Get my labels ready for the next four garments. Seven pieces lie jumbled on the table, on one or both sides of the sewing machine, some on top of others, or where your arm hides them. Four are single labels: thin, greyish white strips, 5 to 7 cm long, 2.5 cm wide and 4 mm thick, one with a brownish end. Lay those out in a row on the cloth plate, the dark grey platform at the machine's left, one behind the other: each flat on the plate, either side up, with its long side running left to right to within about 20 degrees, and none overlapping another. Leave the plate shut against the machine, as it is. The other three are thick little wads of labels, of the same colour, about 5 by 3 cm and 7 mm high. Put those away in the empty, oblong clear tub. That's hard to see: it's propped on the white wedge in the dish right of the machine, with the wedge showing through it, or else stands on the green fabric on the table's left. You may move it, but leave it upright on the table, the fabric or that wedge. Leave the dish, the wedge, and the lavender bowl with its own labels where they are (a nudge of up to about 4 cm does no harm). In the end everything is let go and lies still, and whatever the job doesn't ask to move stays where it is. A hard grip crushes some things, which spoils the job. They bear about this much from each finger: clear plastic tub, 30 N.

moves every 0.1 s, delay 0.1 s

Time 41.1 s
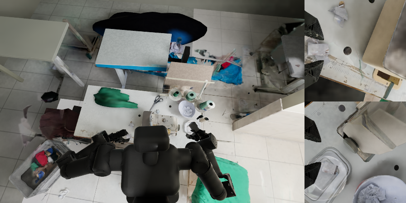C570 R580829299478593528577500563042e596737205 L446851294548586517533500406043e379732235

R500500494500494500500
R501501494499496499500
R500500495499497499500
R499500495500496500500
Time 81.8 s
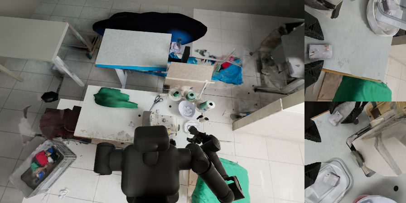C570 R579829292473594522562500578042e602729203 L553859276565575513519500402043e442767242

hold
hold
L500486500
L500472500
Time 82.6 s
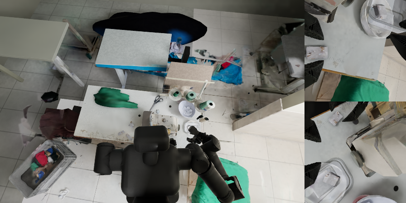C570 R579829292473594522562500578042e602729203 L553852277564575513519501402043e439767242

hold
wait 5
L485499498500503501500
L470497497500507501500
L462497500500508502500
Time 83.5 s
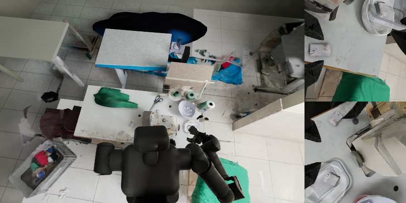C570 R579829292473594522562500578042e602729203 L550852275565576510516500401043e436767242

L464495502501508502500
L466494501501508501500
L464496500501508502500
L464496501501508502500
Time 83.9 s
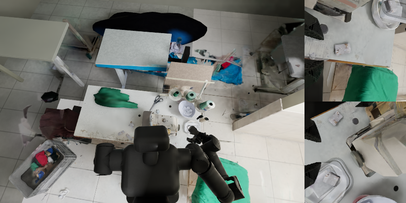C570 R579829292473594522562500578042e602729203 L534850274563577502504500400043e421765246

L465495500501508501500
L464495501501508501500
L463496501501509502496
L464496503501509502500
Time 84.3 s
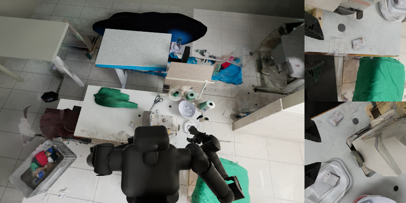C570 R579829292473594522562500578042e602729203 L520849272561579494491500400043e409760249

L464496503501508502500
L464497504501508502500
L464498505501508502500
L464499507501508502500
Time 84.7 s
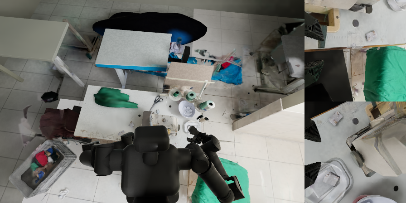C570 R579829292473594522562500578042e602729203 L505847272558580487479500402041e398753252

L463499507501508501500
L463500508502508501500
L462502509502508502500
L463501509501508502500
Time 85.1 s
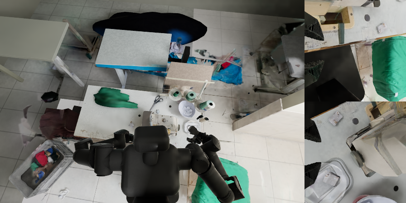C570 R579829292473594522562500578042e602729203 L490847273555581481467500406041e389746255

L462501510501508503500
L462501510502508503500
L464501511502508502500
L464502513501508502500
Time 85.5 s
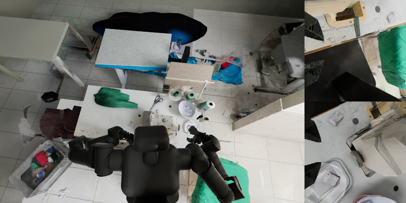C570 R579829292473594522562500578042e602729203 L475847275550583475455500411041e384739257

L464503515501508502500
L465504519502508502500
L466506522502508502500
L470505522502508502500e502501506
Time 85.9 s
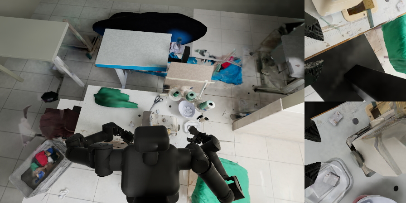C570 R579829292473594522562500578042e602729203 L461848280544584470444500417041e382735260

L481503516502504501500e502502503
L489503514501503500500
L488504512500504500500
L488504515501503501500
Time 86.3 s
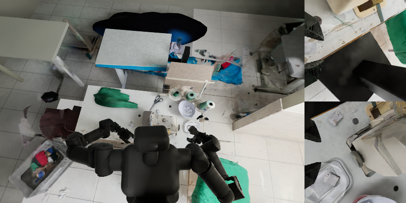C570 R579829292473594522562500578042e602729203 L453850285540585467437500422041e382736262

L490503512501503501500
L493501510
L494501509501502500500
L495501507
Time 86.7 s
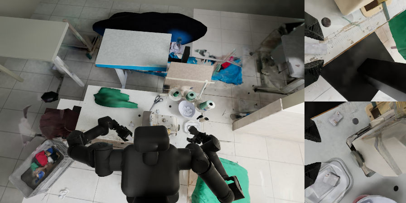C570 R579829292473594522562500578042e602729203 L449851289538586466434500425041e384736265

L496501507
L496501506500501500500
L496501506501502500500
L497501506
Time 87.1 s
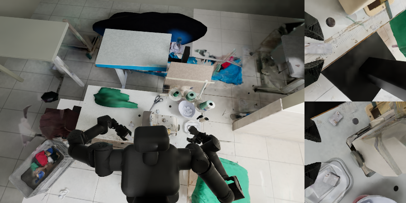C570 R579829292473594522562500578042e602729203 L446852291537586466432500426041e384736266

L499500504
L501500503
L502499502
L502499502
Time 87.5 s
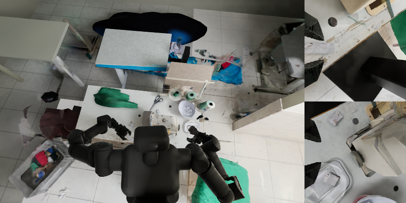C570 R579829292473594522562500578042e602729203 L445852291537586466432500426041e384737266

L502500502
L501500502
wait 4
R498502500500499499500e500501501
R493507498500495498500e499504503
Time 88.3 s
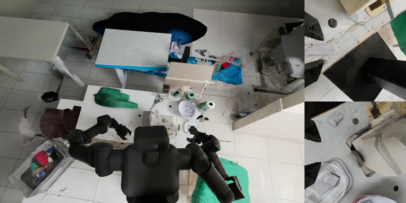C570 R579829291473594521562500578042e602729203 L446852292537586466432501426041e384737266

R485513497499490498500e498508505
R477519494499485498500e497512508
R471523493499481497500e497514510
R467526488498477496500e496516512
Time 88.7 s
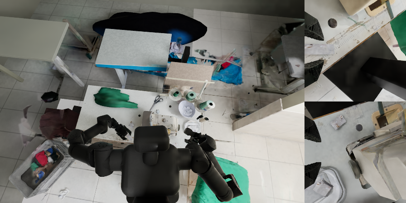C570 R573835289474595516548498588042e601732205 L446852292537586466432501426041e384737266

R465526486499475495500e495516512
R465525483498474495500e495515512
R467523481498473495500e496514513
R473520483499475494500e497513512
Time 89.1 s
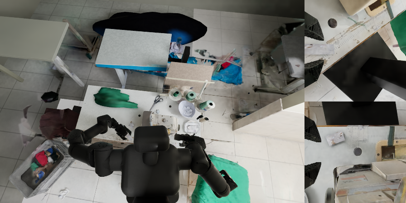C570 R559847281480598504507498600042e599739210 L446852292537586466432501426041e384737266

R478516483498479494500e497511511
R483512487499483496500e497508509
R490507494500490498500e499505506
R496503498499496499500e499502503
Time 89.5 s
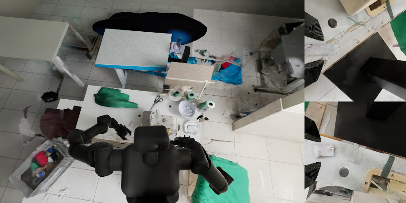C570 R553851275486599498484500599042e598742213 L446852292537586466432501426041e384737266

hold
R499500502
hold
hold
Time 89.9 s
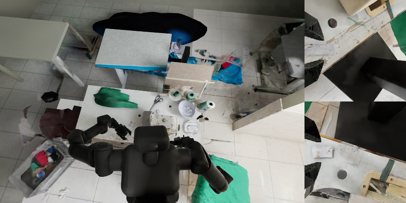C570 R553852275487599497482501598042e598742214 L446852292537586466432501426041e384737266

R500506500500498500500
R501511499500496500500
R502513500501496500500
R502511500501496500500
R502507499
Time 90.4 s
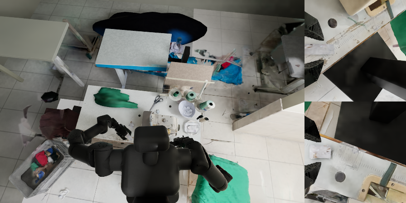C570 R553857275486599497476500597042e598743215 L446852292537586466432501426041e384737266

R501505501
R500505501
R500506501
R499506500
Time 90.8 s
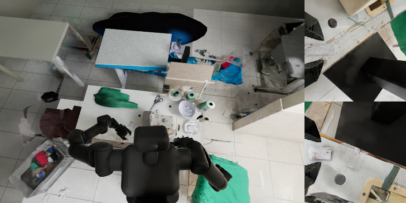C570 R553859275487599497475500597042e598744216 L446852292537586466432501426041e384737266

R499503500500500500476
R499501501500500500476
R500500501500500500482
R500500501500500500490
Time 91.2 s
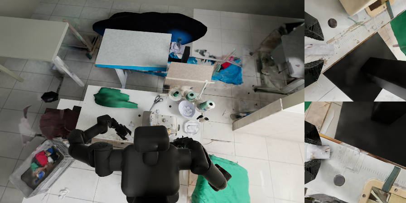C570 R553860274487599497475500597029e597744217 L446852292537586466432501426041e384737266

R500500501500500500490
R500500501500500500490
R500494500
R500488500
R501485500
R502485499
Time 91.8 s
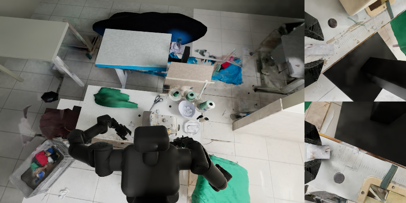C570 R552857275486599497475500597029e598744216 L446852292537586466432501426041e384737266

R501485499
R501491499
R501497499
R502499499
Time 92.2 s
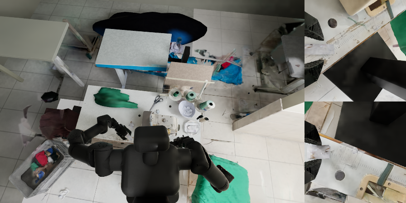C570 R552852275486599497475500597029e599742215 L446852292537586466432501426041e384737266

R502499499
hold
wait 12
R502498504500503501490e500499499
R506492512501512504490e498498495
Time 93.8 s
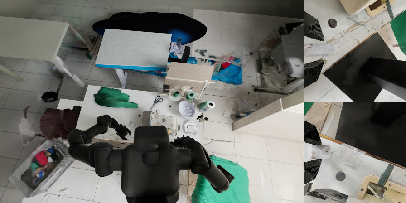C570 R553852275486599496476500597029e599741214 L446852292537586466432501426041e384737266

R513483523502523506490e496496489
R523476528502532507490e494494484
R532470529502536508490e492492480
R541467525502537508490e492489478
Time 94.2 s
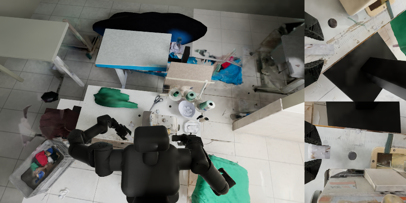C570 R560844284477597505512498599029e598739210 L446852292537586466432501426041e384737266

R544467519502535507490e492488478
R542470511502529505490e493487480
R534475505502522504490e494489483
R522484500501514502490e496492489
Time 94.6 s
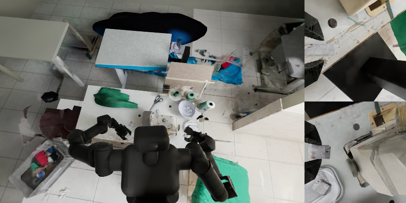C570 R576831292473594519555500583029e596735203 L446852292537586466432501426041e384737266

R509494499500506501490e498497495
hold
hold
hold
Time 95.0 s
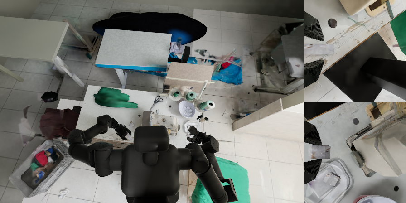C570 R580828292473594521562500578029e595734201 L446852292537586466432501426041e384737266

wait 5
R501501507500504500490
R502501512501509500490
R500501516501511500490
R499500511501507500490
R498499513502506501490
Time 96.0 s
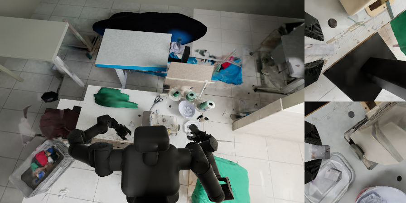C570 R580829295476594524571500570029e592738202 L446852292537586466432501426041e384737266

R501501513501509501490
R501501516501511500490
R500500511501507500490
R498499512501506501490
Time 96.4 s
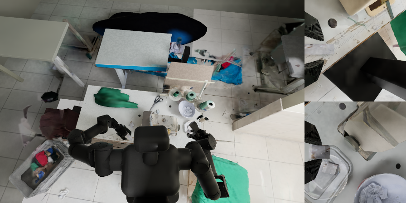C570 R581829301479593529579500561029e588743205 L446852292537586466432501426041e384737266

R501501513501509500490
R500501517501511500490
R499500511500507501490
R500500512501507501490
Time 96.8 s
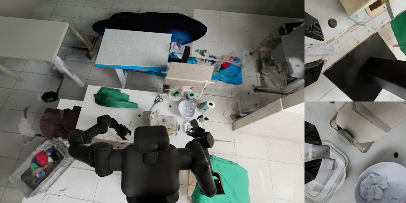C570 R581830305482593531586500551029e584747208 L446852292537586466432501426041e384737266

R503503512501510500490
R502503513501511500490
R503505511501507501490
R505509509501504501490e504503508
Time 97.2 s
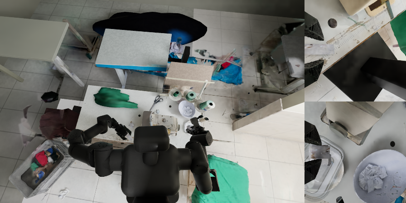C570 R582831310485593534592500539029e580751211 L446852292537586466432501426041e384737266

R509511507500503500490e507501507
R509507504
R508507503
R509510502
